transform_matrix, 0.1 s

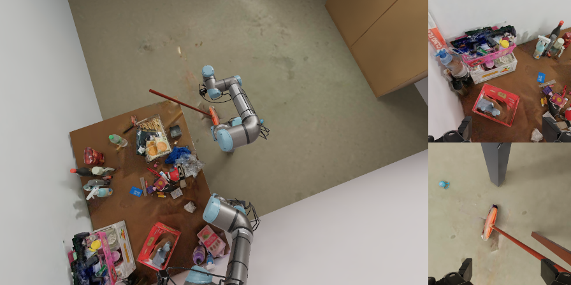R 236 -565 937, 1 0 -100, 78 63 1, 87. L 370 529 1496, 46 0 -89, 1 -100 0, 87. Camera 162 122 2456, 1 -19 -98, -100 -5 0
right matrix: -0.629 0.777 0.010 0.236 0.777 0.629 -0.002 -0.565 -0.008 0.007 -1.000 0.937; gripper: 0.087
left matrix: 0.885 0.005 0.465 0.370 0.005 -1.000 0.001 0.529 0.465 0.002 -0.885 1.496; gripper: 0.087

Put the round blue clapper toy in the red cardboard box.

right matrix: -0.325 0.946 0.002 0.154 0.946 0.325 -0.001 -0.619 -0.001 0.002 -1.000 0.863
left gripper: 0.088
